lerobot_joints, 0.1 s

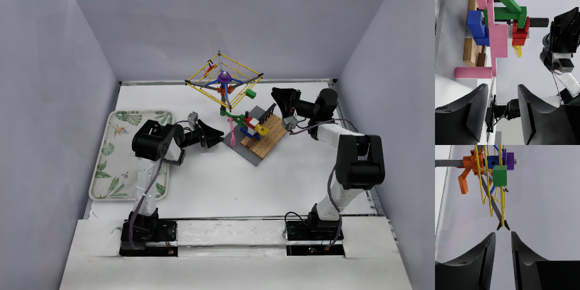R joints -2 100 56 46 -72 -90, 451 -167 262, 34 94 0, -1 1 100, 20. L joints -16 133 49 84 51 -90, 380 38 83, 39 -92 0, 2 1 100, 38. Camera -173 54 959, 50 0 -87, -1 -100 0
{"right_j1.pos": -2.0, "right_j2.pos": 100.1, "right_j3.pos": 55.7, "right_j4.pos": 45.9, "right_j5.pos": -72.2, "right_j6.pos": -90.0, "right_grip.pos": 24, "left_j1.pos": -15.7, "left_j2.pos": 132.9, "left_j3.pos": 49.0, "left_j4.pos": 83.9, "left_j5.pos": 51.5, "left_j6.pos": -90.1, "left_grip.pos": 46}

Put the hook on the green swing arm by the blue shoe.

{"right_j1.pos": -2.0, "right_j2.pos": 100.1, "right_j3.pos": 55.7, "right_j4.pos": 45.9, "right_j5.pos": -72.2, "right_j6.pos": -90.0, "right_grip.pos": 25, "left_j1.pos": -14.6, "left_j2.pos": 129.3, "left_j3.pos": 47.1, "left_j4.pos": 84.3, "left_j5.pos": 56.7, "left_j6.pos": -91.3, "left_grip.pos": 47}
